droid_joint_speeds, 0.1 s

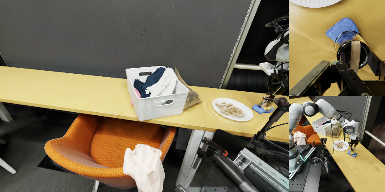R joints -55 38 -20 -99 14 134 75, 187 -641 111, -2 -1 -100, 40 -92 0, 42. Camera 309 389 548, 53 -64 -55, -76 -65 3

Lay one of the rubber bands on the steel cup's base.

[-0.01, -0.14, -0.07, 0.15, -0.03, -0.32, -0.02, 0.15]
